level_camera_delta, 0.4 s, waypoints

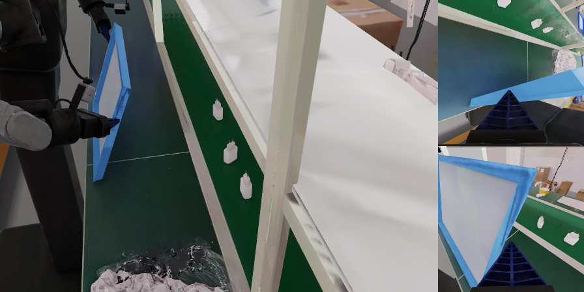R -276 602 969, 51 30 81, 85 -4 -52, 0. L -393 589 1477, 49 70 -52, 15 -65 -74, 0. Camera 843, 1 58 82, 100 -1 0

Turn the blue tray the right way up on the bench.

R519501512501498499500 L521505496498502500500
